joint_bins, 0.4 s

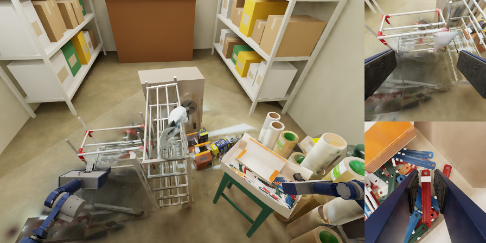R joints -99 46 94 -94 43 57 -3, 518 -519 470, 50 -1 -87, 6 -100 5, 21. L joints -78 -88 106 -102 18 45 -22, 574 382 500, 74 1 -67, -1 -100 -2, 86. Torso joints 323. Base. Camera 119 -1 1243, 73 -1 -68, 0 -100 2

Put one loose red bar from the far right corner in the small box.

128 128 128 128 128 128 128 0 128 128 128 128 128 128 128 255 128 128 128 128
